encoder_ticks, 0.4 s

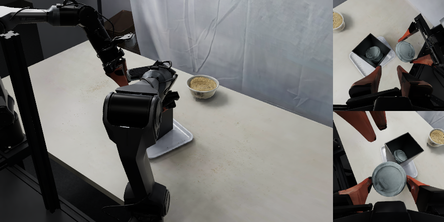R joints 27 74 -48 29 44 -51, 233 -89 179, 26 50 -83, 89 -47 0, 91. L joints -35 90 -77 -27 61 26, 262 19 225, 12 -51 -85, -79 -57 23, 37. Camera -454 -725 834, 63 52 -57, 63 -78 -1
2360,2887,1498,2380,2553,1470,91,1645,3072,1175,1744,2737,2341,37

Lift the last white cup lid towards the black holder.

2387,2881,1437,2430,2597,1383,87,1683,3035,1231,1638,2726,2280,38
